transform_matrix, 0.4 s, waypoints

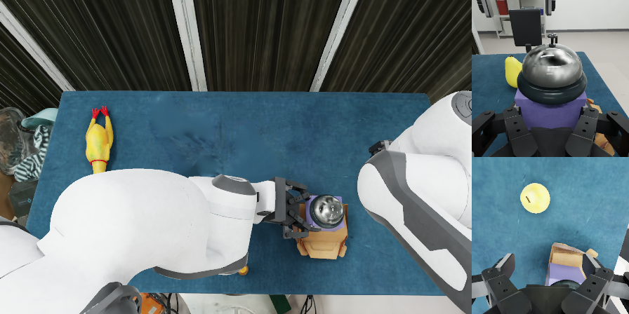R 442 -289 211, 0 0 -100, -98 -18 0, 85. L 394 -173 121, 0 -93 -37, -100 1 -1, 60. Camera 215 13 890, 38 2 -92, 4 -100 0
right matrix: 0.177 -0.984 0.005 0.442 -0.984 -0.177 -0.001 -0.289 0.002 -0.004 -1.000 0.211; gripper: 0.085
left matrix: -0.011 -1.000 -0.004 0.394 -0.375 0.008 -0.927 -0.173 0.927 -0.008 -0.375 0.121; gripper: 0.060

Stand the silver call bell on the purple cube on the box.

right matrix: 0.277 -0.961 0.004 0.487 -0.961 -0.277 0.002 -0.358 -0.001 -0.004 -1.000 0.176
left matrix: -0.010 -1.000 -0.005 0.394 -0.375 0.008 -0.927 -0.173 0.927 -0.008 -0.375 0.121; gripper: 0.020
